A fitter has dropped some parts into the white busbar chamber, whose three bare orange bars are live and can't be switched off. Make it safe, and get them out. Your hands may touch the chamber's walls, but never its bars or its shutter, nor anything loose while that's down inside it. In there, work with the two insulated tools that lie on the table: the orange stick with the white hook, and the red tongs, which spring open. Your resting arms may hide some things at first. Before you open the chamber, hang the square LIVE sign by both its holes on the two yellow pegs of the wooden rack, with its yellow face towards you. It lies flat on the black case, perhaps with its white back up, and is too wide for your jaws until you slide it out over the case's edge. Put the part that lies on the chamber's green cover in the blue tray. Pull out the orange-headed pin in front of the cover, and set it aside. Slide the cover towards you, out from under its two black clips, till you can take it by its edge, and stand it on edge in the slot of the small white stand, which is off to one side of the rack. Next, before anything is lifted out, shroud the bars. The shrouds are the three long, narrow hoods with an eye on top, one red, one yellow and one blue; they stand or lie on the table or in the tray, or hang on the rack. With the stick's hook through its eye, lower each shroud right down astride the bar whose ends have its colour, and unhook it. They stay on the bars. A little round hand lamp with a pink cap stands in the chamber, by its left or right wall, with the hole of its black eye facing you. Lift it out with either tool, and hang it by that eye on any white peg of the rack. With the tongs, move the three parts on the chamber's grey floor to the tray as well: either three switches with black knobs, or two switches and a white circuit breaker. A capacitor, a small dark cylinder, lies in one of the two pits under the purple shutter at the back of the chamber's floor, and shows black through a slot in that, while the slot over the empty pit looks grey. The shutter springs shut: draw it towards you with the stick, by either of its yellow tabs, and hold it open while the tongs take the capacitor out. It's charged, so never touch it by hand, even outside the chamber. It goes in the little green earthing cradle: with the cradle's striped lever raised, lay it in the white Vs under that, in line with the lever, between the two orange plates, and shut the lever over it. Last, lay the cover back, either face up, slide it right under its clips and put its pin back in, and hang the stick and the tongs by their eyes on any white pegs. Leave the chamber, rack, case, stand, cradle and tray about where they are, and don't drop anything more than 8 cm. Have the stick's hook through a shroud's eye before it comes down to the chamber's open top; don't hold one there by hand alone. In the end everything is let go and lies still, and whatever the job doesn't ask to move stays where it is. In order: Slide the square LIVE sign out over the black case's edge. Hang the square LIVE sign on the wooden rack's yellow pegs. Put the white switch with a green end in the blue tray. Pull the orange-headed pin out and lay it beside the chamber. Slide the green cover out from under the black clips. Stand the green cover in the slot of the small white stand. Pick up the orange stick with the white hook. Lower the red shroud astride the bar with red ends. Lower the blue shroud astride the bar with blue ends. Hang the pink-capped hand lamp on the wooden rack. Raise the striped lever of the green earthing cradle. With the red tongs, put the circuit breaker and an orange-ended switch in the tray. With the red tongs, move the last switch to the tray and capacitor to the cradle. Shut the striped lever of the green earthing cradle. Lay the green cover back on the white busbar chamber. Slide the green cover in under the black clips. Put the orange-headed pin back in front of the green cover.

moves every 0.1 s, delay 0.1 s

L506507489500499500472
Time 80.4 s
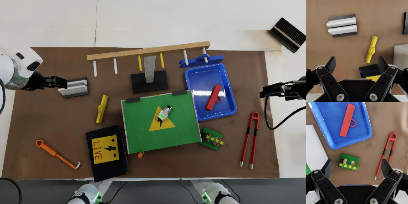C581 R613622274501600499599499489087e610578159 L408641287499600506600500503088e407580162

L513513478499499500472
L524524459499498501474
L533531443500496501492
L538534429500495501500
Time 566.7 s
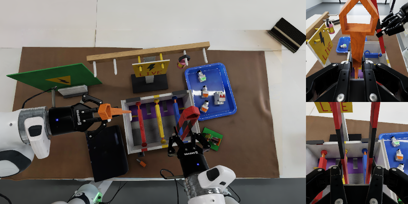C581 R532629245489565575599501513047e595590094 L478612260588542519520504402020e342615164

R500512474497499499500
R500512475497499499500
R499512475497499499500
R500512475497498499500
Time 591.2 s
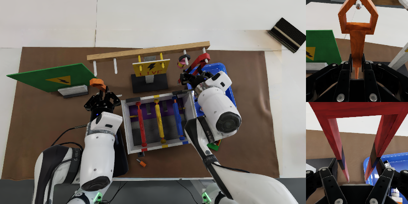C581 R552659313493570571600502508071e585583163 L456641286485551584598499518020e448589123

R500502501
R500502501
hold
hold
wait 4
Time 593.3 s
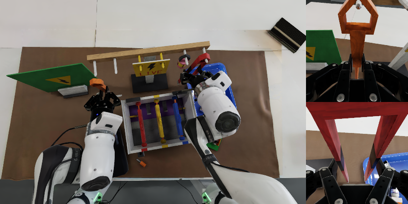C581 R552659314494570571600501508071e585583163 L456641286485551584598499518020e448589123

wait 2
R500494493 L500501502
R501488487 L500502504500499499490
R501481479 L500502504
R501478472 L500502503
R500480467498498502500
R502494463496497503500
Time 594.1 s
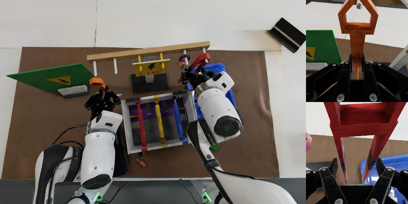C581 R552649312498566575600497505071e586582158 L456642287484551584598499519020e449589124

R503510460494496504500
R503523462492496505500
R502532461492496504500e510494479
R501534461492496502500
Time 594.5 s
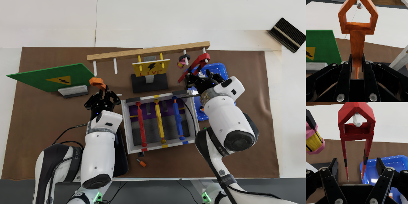C581 R553642304495566575600502506071e592578151 L456642287484551584598499519020e449589124

R504532465494497500500
R509530469496499497500
R512529475497500496500
R513531479496500496500
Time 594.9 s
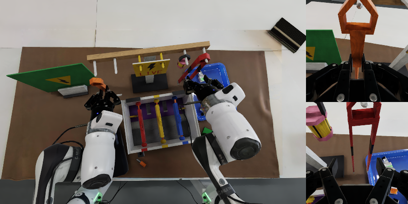C581 R551642299491567574600504508071e592578146 L456642287484551584598499519020e449589124

R513533483496499497500
R512534485495499497500
R511535486495498497500
R510535486495498497500
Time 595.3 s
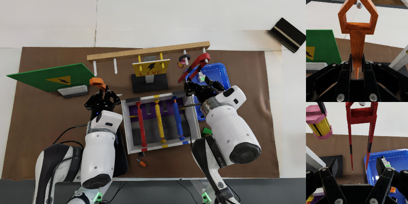C581 R552642298493567574600503507071e591578144 L456642287485552584598499519020e449589124

R508531487496499498500
R505524490497499499500
R502514494
R500506498
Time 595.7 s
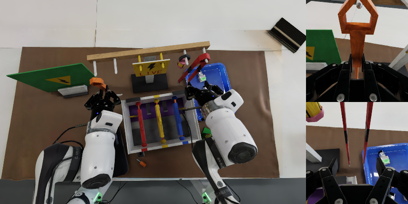C581 R554650295493570572600502508071e591578144 L456642287485552584598498519020e449589124

hold
R499498501
R499498501
R499498501
R499498501
R499498501
R499498501
R499498501
hold
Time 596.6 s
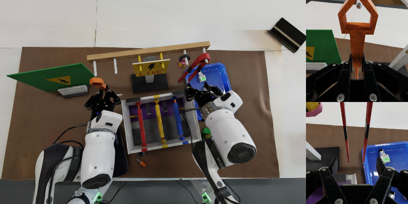C581 R554650295493570571600502508071e591578144 L456642287485552584598498519020e449589124

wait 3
L500500501
L500500503
L499500504
L499500505
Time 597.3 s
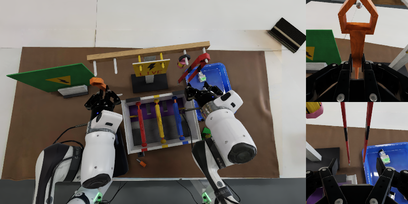C581 R554650295493569572600502508071e591578144 L456642288485552584598499519020e449589124

L499500506
L500500506
L501500506
L501500506
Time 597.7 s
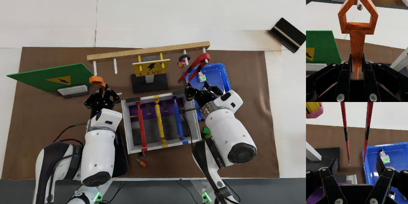C581 R554650295493569572600502508071e591578144 L456642289484551584598499519020e450589125

L500500506
L500500506
L500500506
L500500507
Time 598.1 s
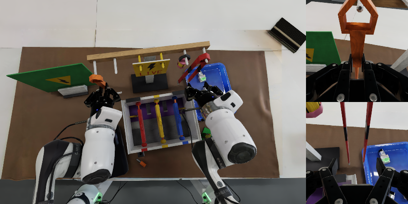C581 R554650295493570571600502508071e591578144 L456642291484551584598498519020e450589127

L500500507
L500500507
L500500506
L501500506
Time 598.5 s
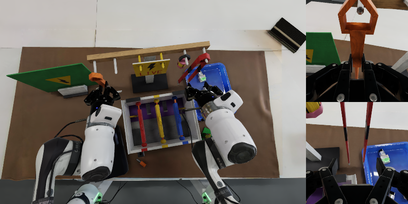C581 R554650295493570571600502508071e591578144 L455642292484551584598498519020e450589129

L501500506
L501500506
L500499506
L500499507
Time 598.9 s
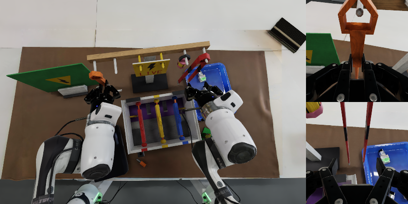C581 R554650295493570571600502508071e591578144 L455642293484551584598498519020e450589130

L500500508
L500500509
L499500510
L499500510
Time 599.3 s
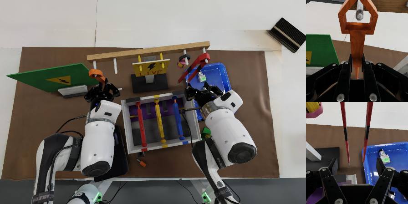C581 R554650295493570571600502508071e591578144 L455642295484551584598497520020e450589132

L499500510
L500500510
L500499507
L501499505
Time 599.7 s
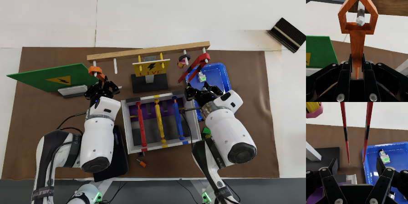C581 R554650295493570571600502508071e591578144 L455642298484551584598497520020e450589134

L501499503499502503490
L501500502499502503490
L500500501499502503490
L500501501499501503490
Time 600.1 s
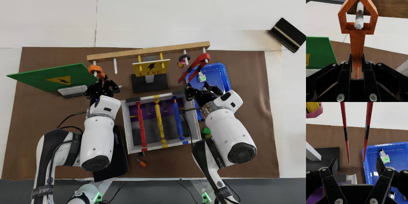C581 R554650295493570571600502508071e591578144 L455642298485551584598497520020e450589135

hold
hold
hold
hold
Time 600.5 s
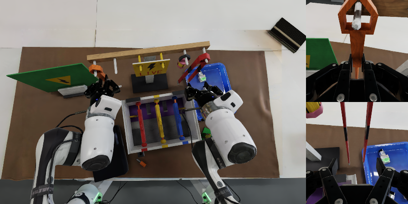C581 R554650295493570571600502508071e591578144 L455641299485551585598499519020e450589135

hold
hold
hold
hold
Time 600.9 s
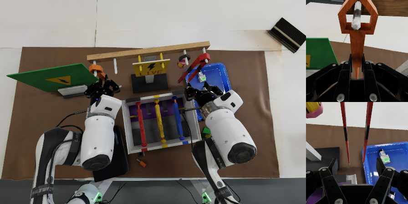C581 R554650295493570571600502508071e591578144 L455642299484552584598499519020e450588136

hold
L499501500
L499502500
L499502500500500500528
L499501500500500500528
L500501500500500500528
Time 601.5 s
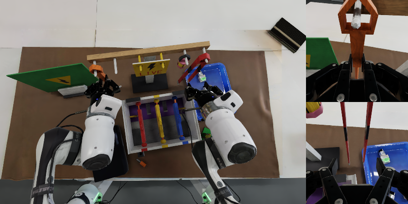C581 R554650295493570571600502508071e591578144 L455642299484552584598499519026e450589136

L500501499500500500517
hold
hold
hold
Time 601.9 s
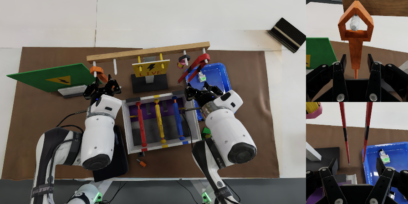C581 R554650295493570571600502508071e592578143 L455642299484552584598499519048e450588136

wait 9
R504504494496497502460 L501496492
R508508488492493503460 L502491485
R515515478486487506460 L503486477
R520521470482483508460 L503483471
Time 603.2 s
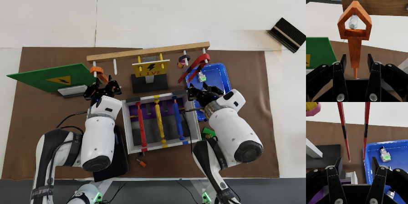C581 R555650293489573567599505512048e594577143 L456641297485552584598499519048e449588134

R523524465479481509460 L503484462
R524523463479480509469 L503485454
R525520463479480509478 L497488455498504503500
R525516463480480510493 L490489458495509505500
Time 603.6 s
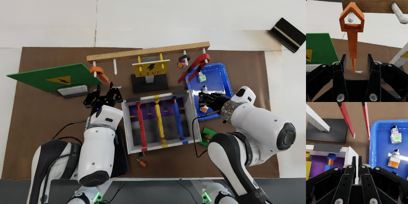C581 R562659282470585544594519529003e601576142 L459638288487554583599499516048e444586126

R526513464480481510500 L481491473491515507500
R526514465480481511500 L477496488487520508500
R525516467479481511500 L479503500484524507500
R526519469478481511500 L483510508481526506500
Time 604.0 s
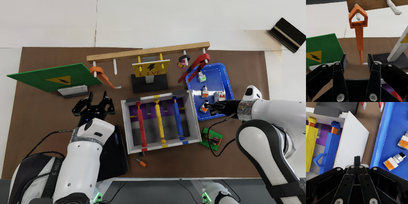C581 R570665268452587511581539543000e606576145 L451633280494560580599512498048e430582119

R528520472478481510500 L484512514480527505500
R530521473478482510500 L485509517480527506500
R532522473477481509500 L482503519482527506500
R535523471477481508500 L479499520483527506500
